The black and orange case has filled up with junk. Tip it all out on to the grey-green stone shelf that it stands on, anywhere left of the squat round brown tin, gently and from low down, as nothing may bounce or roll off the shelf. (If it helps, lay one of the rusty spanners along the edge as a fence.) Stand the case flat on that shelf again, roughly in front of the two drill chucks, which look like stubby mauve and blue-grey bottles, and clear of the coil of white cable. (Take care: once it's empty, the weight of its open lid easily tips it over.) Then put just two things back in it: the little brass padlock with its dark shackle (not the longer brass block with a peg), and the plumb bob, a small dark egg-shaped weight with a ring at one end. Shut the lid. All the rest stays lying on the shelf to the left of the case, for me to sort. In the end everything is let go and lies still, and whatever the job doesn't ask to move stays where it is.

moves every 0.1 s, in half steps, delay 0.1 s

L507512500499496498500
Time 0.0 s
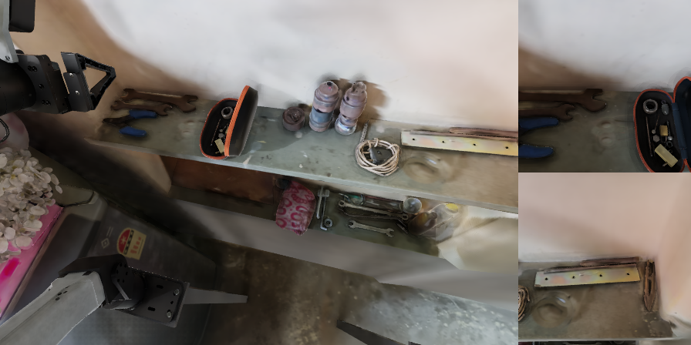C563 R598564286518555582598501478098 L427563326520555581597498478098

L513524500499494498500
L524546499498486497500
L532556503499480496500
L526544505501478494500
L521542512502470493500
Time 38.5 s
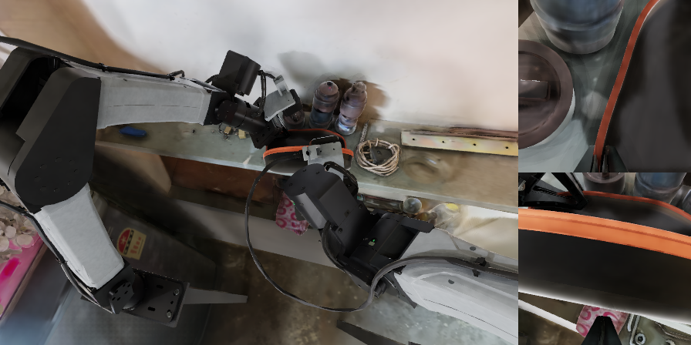C563 R512619306489561578599498515000 L501633340564575514532491406005

L502494499
L503494500
L501494502
L501494502
L501494502
L501494502
L501494502502500499519
L501494502502500499519
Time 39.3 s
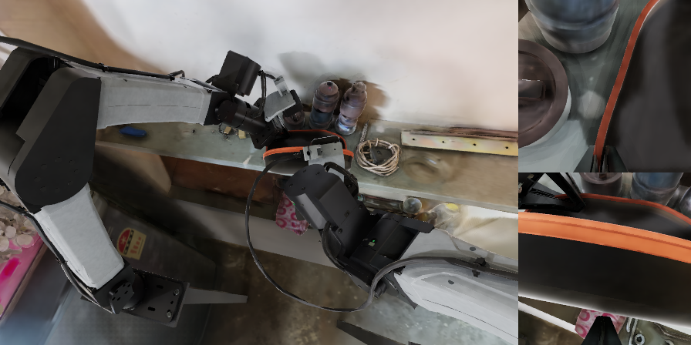C563 R513619306489561579599498515000 L501633339564575514531491405007

L501494502502500499515
L500496503
hold
hold
L500496503
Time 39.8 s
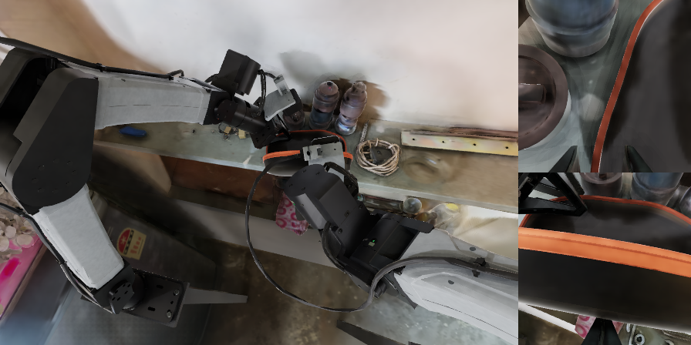C563 R513619306489561579599498515000 L501632339565575514531491405023

L502490503503500498500
L502472503506500495500
L505454504510500493500
L500434503512500493500
L493426500512500493500
L467432499504492499500
L446442500498486507500
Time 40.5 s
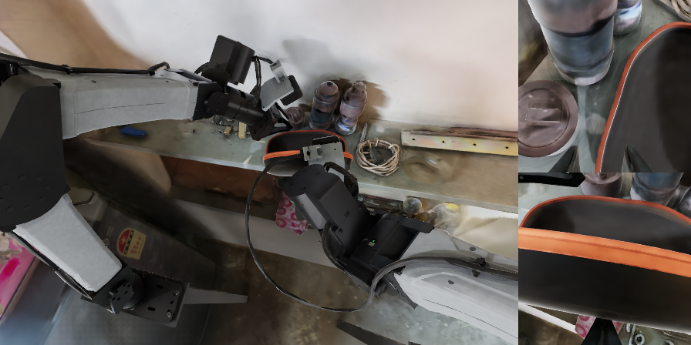C563 R513619306489561579599498515000 L502621340568570519530497405023

L421464504489476516500
L401482514484466522500
L411496518485466521500
L410496519485464524500
L408490523485460524500
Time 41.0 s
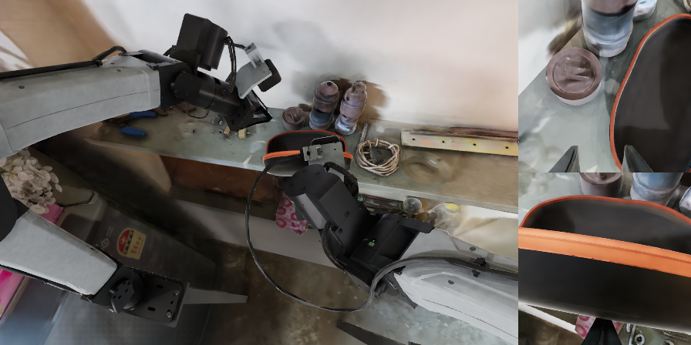C563 R513619306489561579599498515000 L490612339561575524541495409023

L415486523488464521500
L410480527488460521500
L406480525488460521500
L414484521488462521500
L417486519490464520500
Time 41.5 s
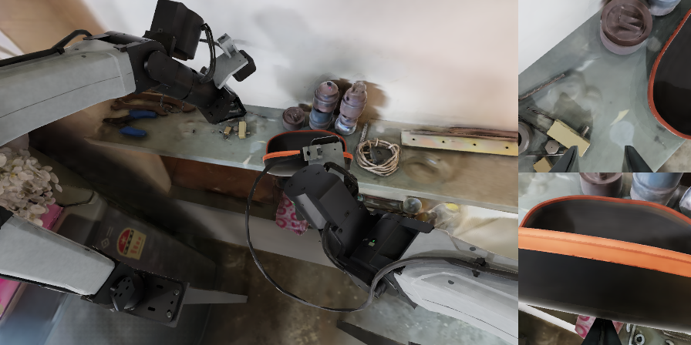C563 R513619306489561579599498515000 L475609342547583529559494419023

L426488515490468520500
L432490516490472517500
L439488515494474515500
L446490515495476514500
L458492511496480511500
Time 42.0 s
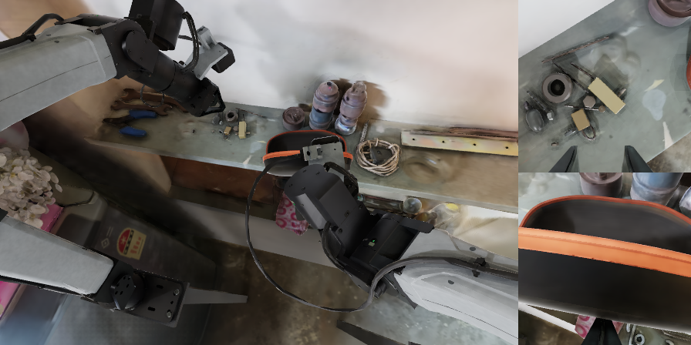C563 R513619306489561579599498515000 L465607343536589530570496429023

L462490513497484510500
L465490516499484508500
L465490516499484508500
L465490516499484508500
L465490516499484508500
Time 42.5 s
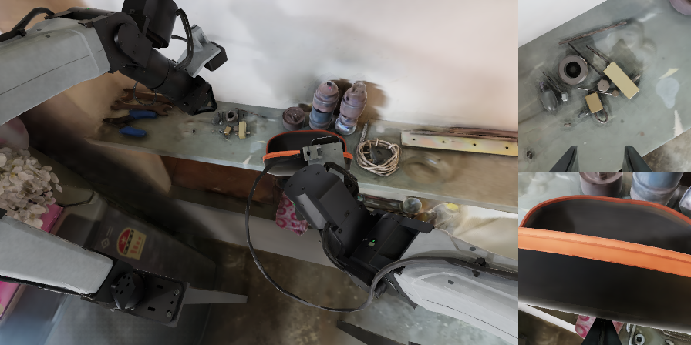C563 R513619306489561579599498515000 L461607343531590530574497433023

L469492515499486508500
L475494513499488506500
L481498511499490506500
L481498511501490504500
L482498513501490504500
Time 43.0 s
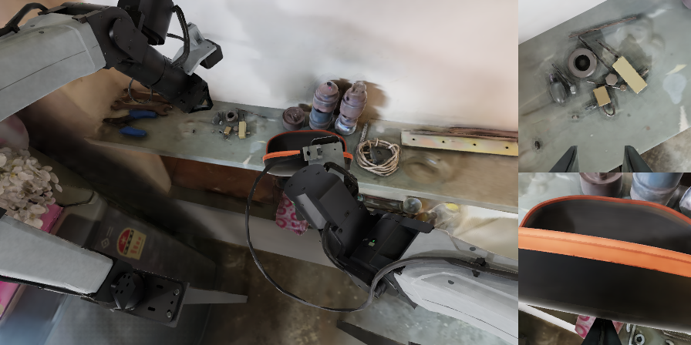C563 R513619306489561579599498515000 L459606344528591530576498435023

L482498513501490504500
L486498511501492504500
L492498509
L495502504
L498506501
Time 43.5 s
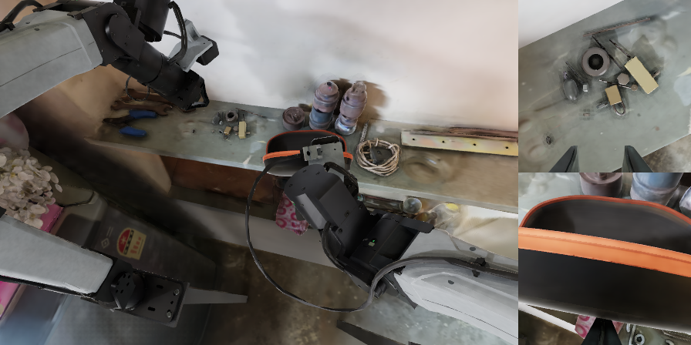C563 R513619306489561579599498515000 L457605345526591532578500438023

L500508500
L500508500
L500506500
L500506500
L500504500
L502502499
L502500499
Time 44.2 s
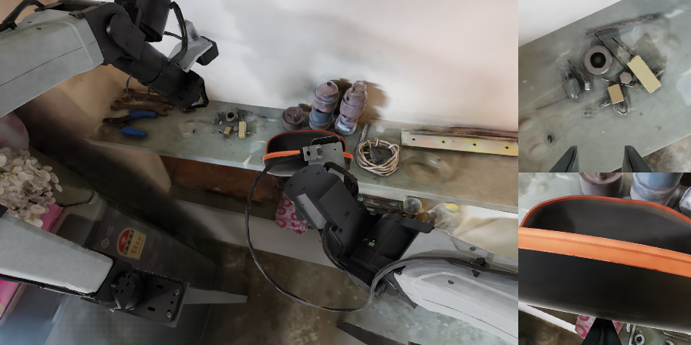C563 R513619306489561579599498515000 L457605345525592531579500438023

hold
L504506499497498500507
L506514498497492500507
L509532496494482502500
L512546493491472504500
L517566490488464507500
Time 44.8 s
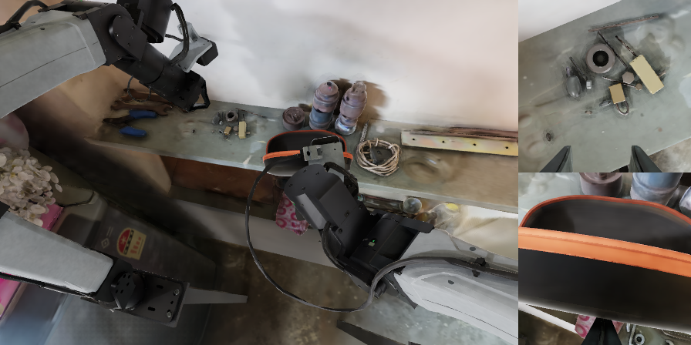C563 R513619306489561579599498515000 L456607346523592531582499443030

L522580486484458509500
L519580489486456508500
L514572492490458507500
L508558494492464506500
L505548496496472505500
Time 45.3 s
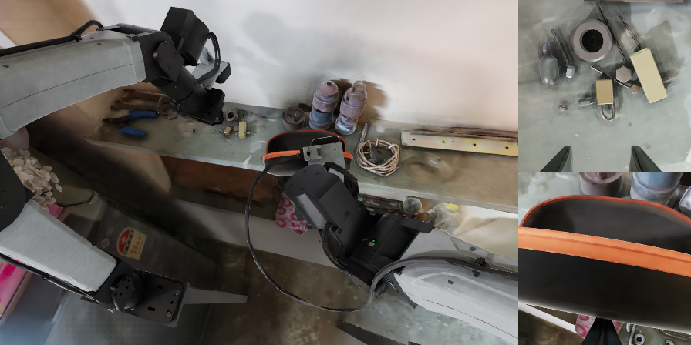C563 R513619306489561579599498515000 L460620343513596525592498462030

L505540496498480504500
L504536495498486504500
L505534494498490504500
L504534492498492504500
L503528490498494504500
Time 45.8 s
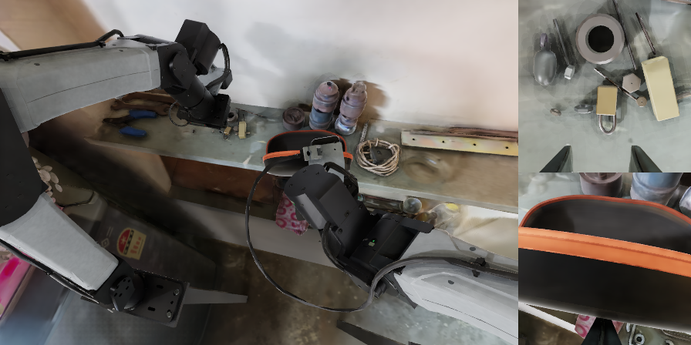C563 R513619306489561579599498515000 L461625344509596525596498473030

L502526489
L503526490
L502528489
L502526489
L502520489
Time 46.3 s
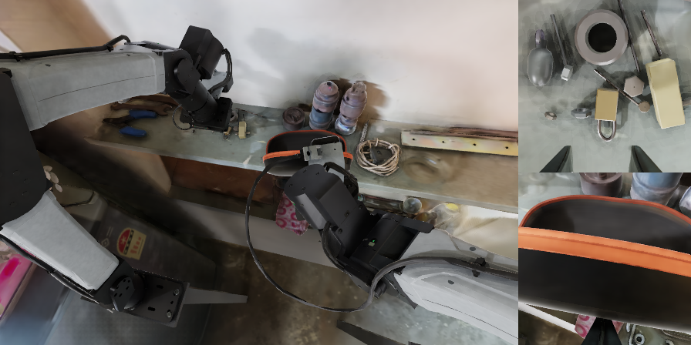C563 R513619306489561579599498515000 L461628344508597525597498475030

L501516492
L503514490
L502514489
L502514489
L500512490
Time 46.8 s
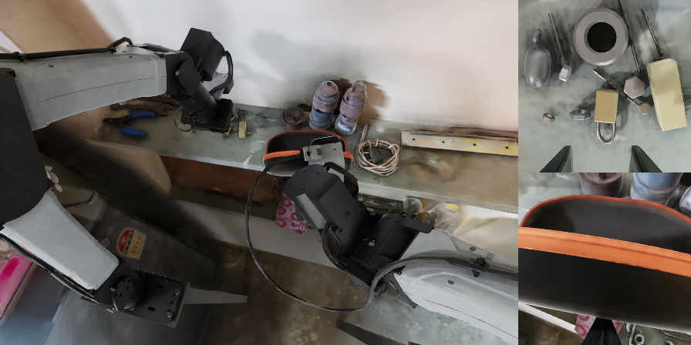C563 R513619306489561579599498515000 L462629344508597525597499475030

L498508494
L499504498
hold
hold
hold
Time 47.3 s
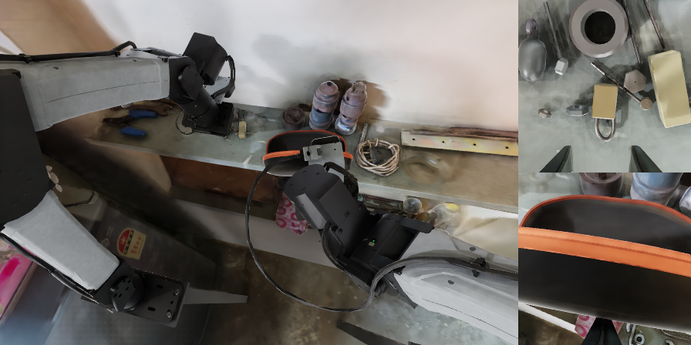C563 R513619306489561579599498515000 L461630343506597524597500475030

hold
L503508500
L504516502
L504524502
L502524503
L504520505
L504514509
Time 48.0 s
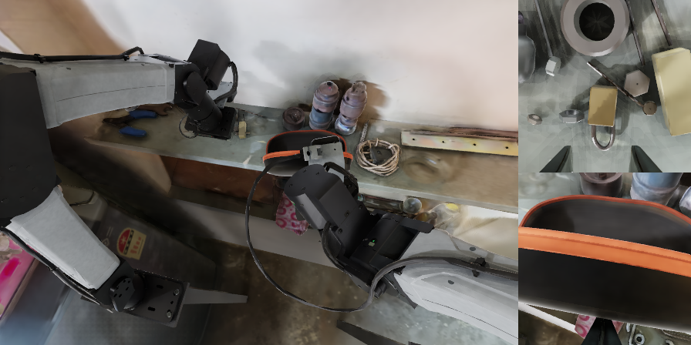C563 R513619306489561579599498515000 L462634343506597523597500475030

L506510508
L504512505
L502514503
L501512504
L501506504
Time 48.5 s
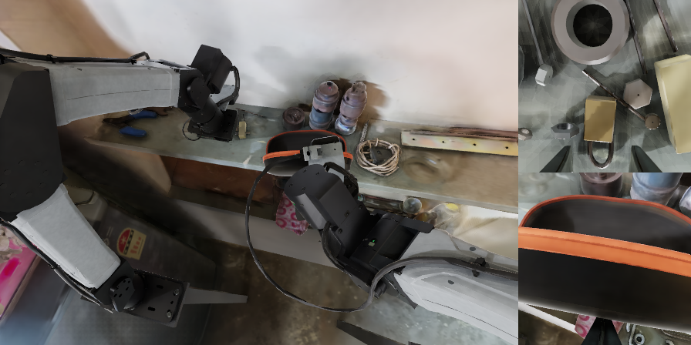C563 R513619306489561579599498515000 L462637343506597524597500475030

L501500504
L501498504
hold
hold
L501498502502500499495
L501498502502500499495
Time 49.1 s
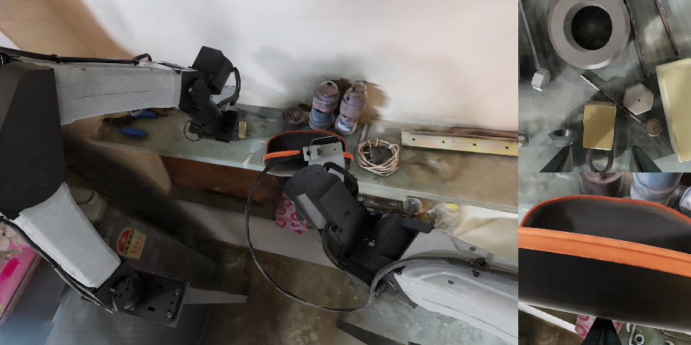C563 R513619306489561578599498515000 L462638344506597524597500475029

L500498500502500499495
L499498498500500500495
L499498498500500500495
L500498500500500500495
L500498500500500500495
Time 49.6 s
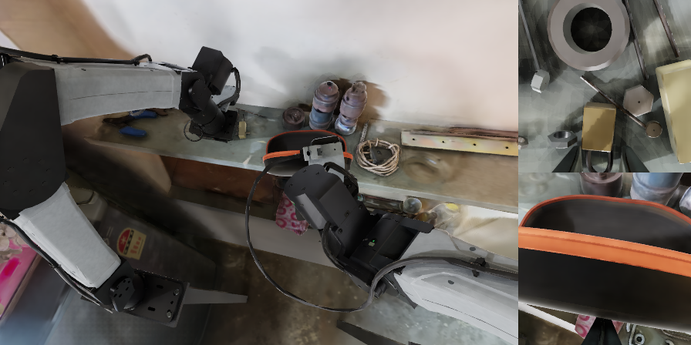C563 R513619306489561578599498515000 L462638344506597524597500475020

L500498500500500500495
L500498500500500500495
L500498500500500500495
L500498500500500500495
L500498500500500500495
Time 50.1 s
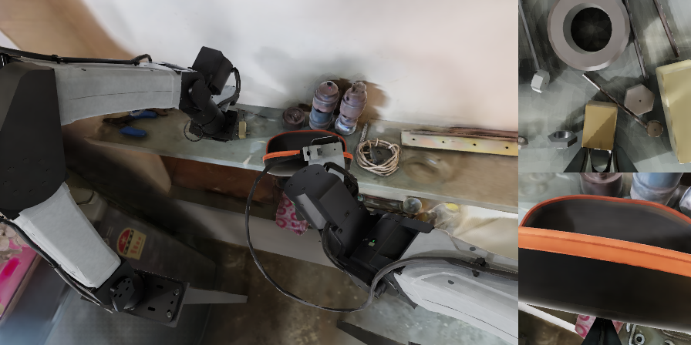C563 R513619306489561578599498515000 L462638344506597524597500475012

L500498500500500500495
L500498500500500500495
L500490500502500499507
L500482500504500499500
L500462500509500496500
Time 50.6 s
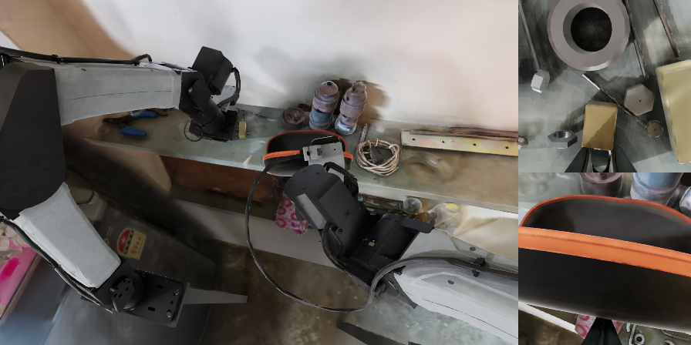C563 R513619306489561578599498515000 L462638344506597524597500475012

L500442500514500492500
L511428494513500488500
L523424491508500484500
L544440475493500478500
L563452464479500471500
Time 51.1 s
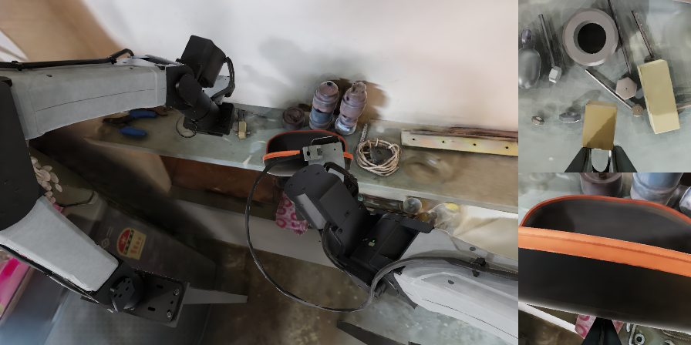C563 R513619306489561578599498515000 L463629343511595529597497475012

L582456459468500467500
L590460453463500463500
L566478461469500471500
L564492452463502473500
L569492449457502472500
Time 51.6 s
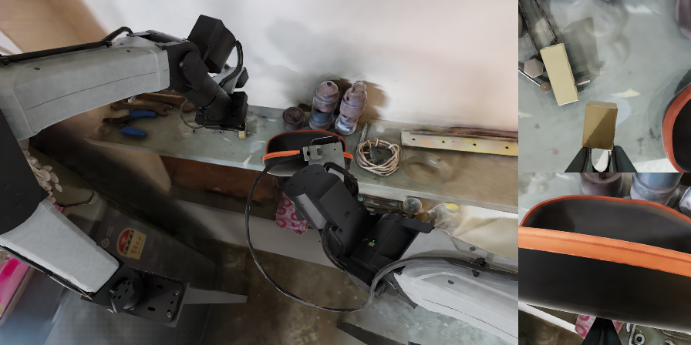C563 R513619306489561578599498515000 L476621337527595516595477477012

L560488463468502477500
L573488464469502475500
L579492462469500475500
L570496470475500479500
L577508476480500483500
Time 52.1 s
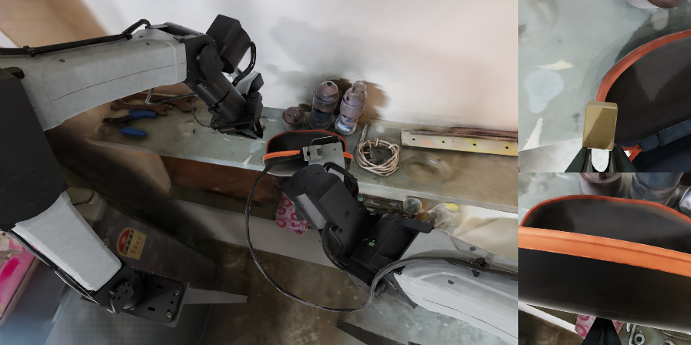C563 R513619306489561578599498515000 L487620331538592499591462482012

L580516483485500486500
L581518492489500488500
L578524497493500490500
L565524504496498491500
L556524508498498491500
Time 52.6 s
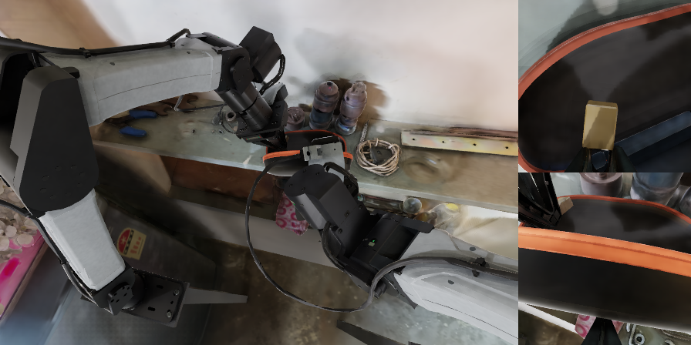C563 R513619306489561578599498515000 L499625327541591491589458485012

L546518508498498491500
L540516507501500492500
L534514509501500492500
L532514509501500492500
L528516507500500493500
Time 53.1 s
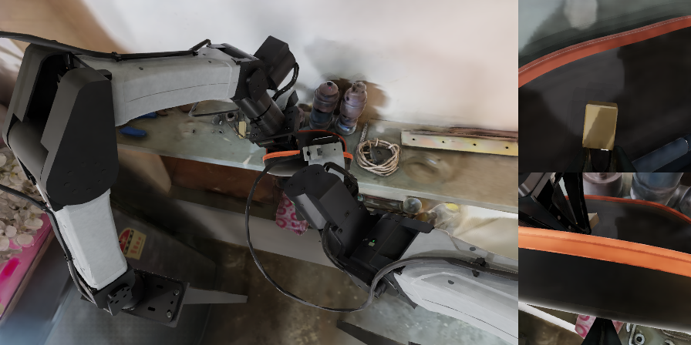C563 R513619306489561578599498515000 L505630327542590491589457486012

L526516505
L525516504
L524516502
L521512502
L518508501
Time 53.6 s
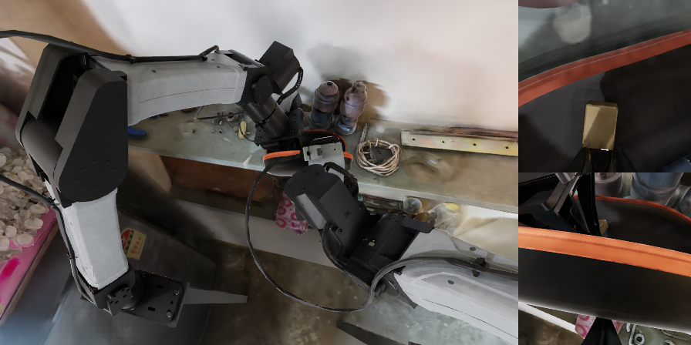C563 R513619306489561578599498515000 L507633328543590491589456486012

L516506501
L513504500
L511504502
L508500501
L507496502
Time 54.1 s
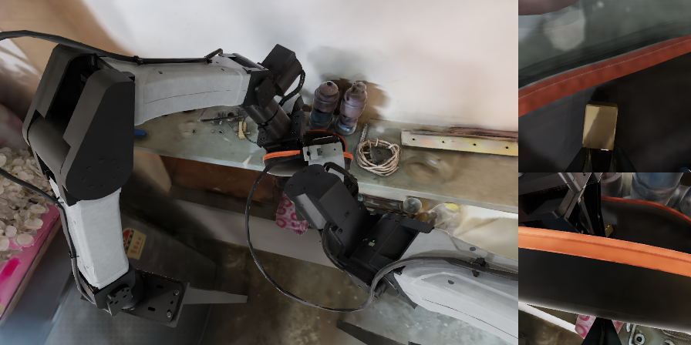C563 R513619306489561578599498515000 L508634328544589491588455486012

L504496502
L503496500
hold
hold
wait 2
L499500498501500502514
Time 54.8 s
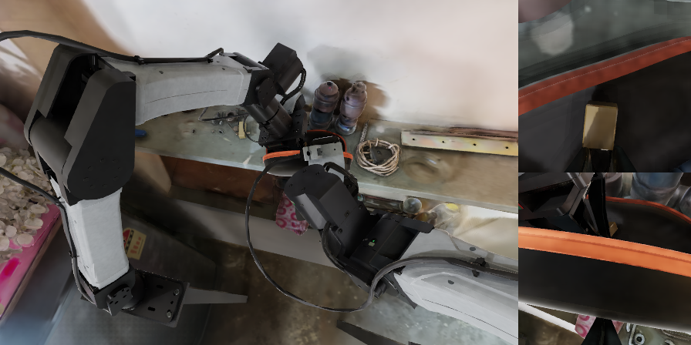C563 R513619306489561578599498515000 L509634328545589491588454486012

L499500498501500502514
L497500500501500502509
hold
L497500502
hold
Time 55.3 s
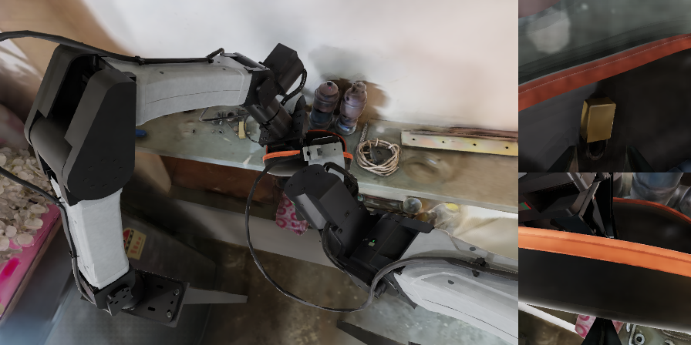C563 R513619306489561578599498515000 L509634328545589491588454486025

L494494502
L494488502
L487470502
L481454504
L460432507
L443412507
L421410514506500498500
L410418517509502498500
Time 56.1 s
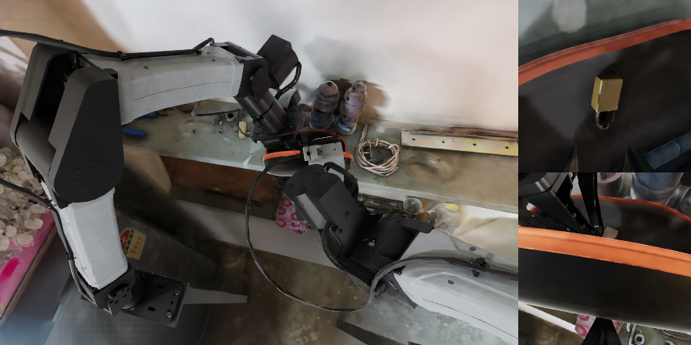C563 R513619306489561578599498515000 L504628328543590490589456487025

L422440508508504501500
L419466508512508506500
L413486510517510513500
L420496509517510513500
L417500522526510515500
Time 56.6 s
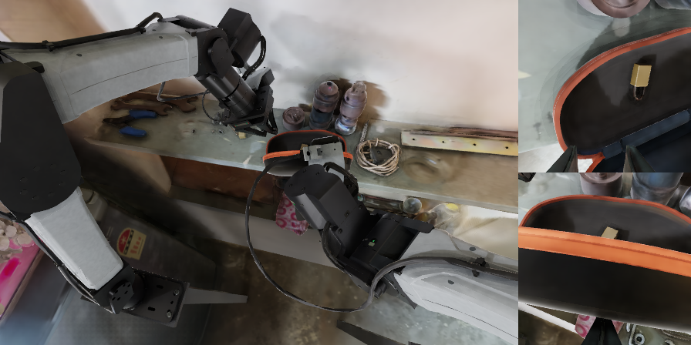C563 R513619306489561578599498515000 L490619333542591497589458483025

L415502530532512516500
L428502531531510515500
L424502542536510515500
L421502548542512516500
L429500542538510514500
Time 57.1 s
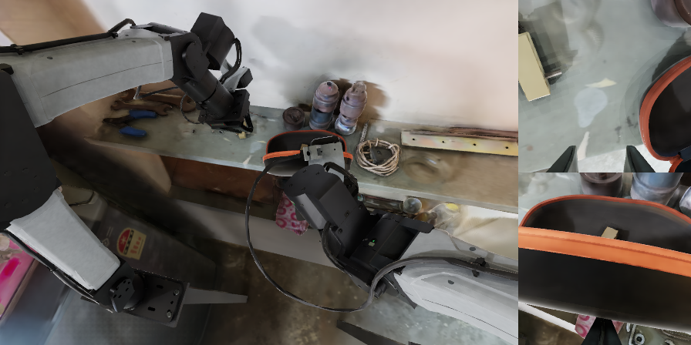C563 R513619306489561578599498515000 L477622337534594508592469474025

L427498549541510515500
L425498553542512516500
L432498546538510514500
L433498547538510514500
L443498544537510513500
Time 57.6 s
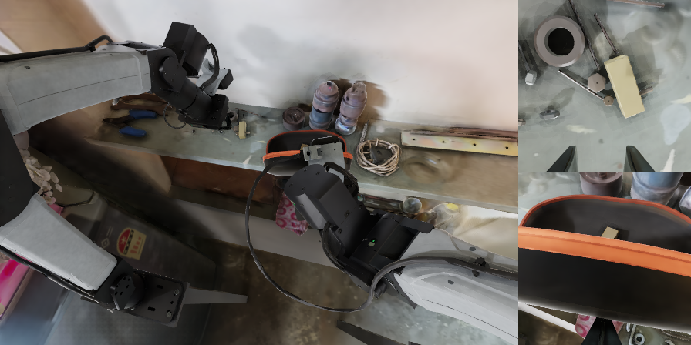C563 R513619306489561578599498515000 L464625343526594523592483465025

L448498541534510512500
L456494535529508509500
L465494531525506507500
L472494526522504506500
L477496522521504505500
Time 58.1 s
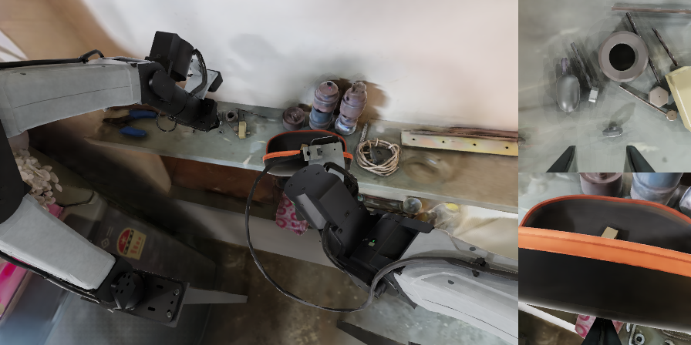C563 R513619306489561578599498515000 L456628348522592534591493460025

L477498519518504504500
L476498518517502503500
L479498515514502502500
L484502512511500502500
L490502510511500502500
